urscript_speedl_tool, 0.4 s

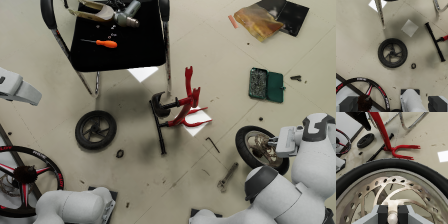R 524 909 209, -71 70 13, 55 42 72, 10. L -502 550 271, 0 100 0, 98 0 -19, 78. Camera 1166, 0 92 38, 100 0 0

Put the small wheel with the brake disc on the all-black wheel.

speedl(in_tool([0.040, -0.085, 0.068, 0.00, 0.00, 0.00]), a=5) # right
rq_move(255) # right
speedl(in_tool([0.000, 0.000, 0.000, 0.00, 0.00, 0.00]), a=5) # left
rq_move(0) # left
